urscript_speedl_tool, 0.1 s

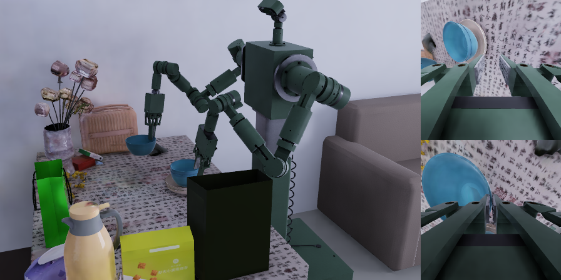R -290 726 2038, -11 98 -15, 63 19 75, 4. L -48 727 1641, -19 89 41, 39 45 -80, 30. Base. Camera 903, 0 34 94, 100 0 0

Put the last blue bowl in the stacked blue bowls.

speedl(in_tool([-0.570, -0.143, -0.057, 0.04, -0.34, -1.89]), a=5) # right
rq_move(255) # right
speedl(in_tool([0.000, 0.000, 0.000, 0.00, 0.00, 0.00]), a=5) # left
rq_move(159) # left
set_base([0.000, 0.000, 0.00])
